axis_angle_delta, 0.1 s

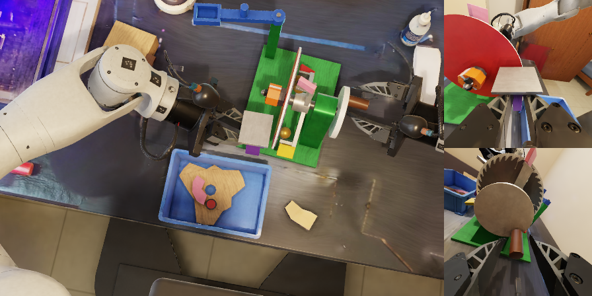R 465 -184 110, 27 91 -32, 86 -8 51, 49. L 358 -6 139, -10 -89 -44, -98 1 20, 18. Camera 107 1 1068, 23 4 -97, 18 -98 0

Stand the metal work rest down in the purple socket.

right position: -0.1 -0.1 -0.2; rotation: -0.54 0.82 0.18 0.2; gripper: 5.0
left position: 1.4 -0.4 -0.6; rotation: 0.07 -0.93 -0.36 5.8; gripper: 0.0
